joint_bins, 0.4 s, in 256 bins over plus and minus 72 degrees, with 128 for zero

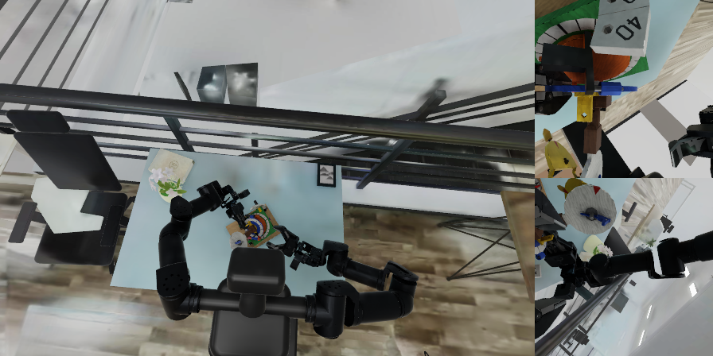R joints -23 -72 80 -127 3 -21 -16, 252 -43 297, 38 92 -6, 76 -27 59, 79. L joints -58 25 -106 -51 56 1 -88, 317 88 119, -72 -60 -35, -64 38 67, 6. Camera 72 -22 1427, 37 1 -93, 8 -100 2

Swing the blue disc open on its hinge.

128 128 128 128 128 128 128 190 126 124 126 131 125 127 125 0
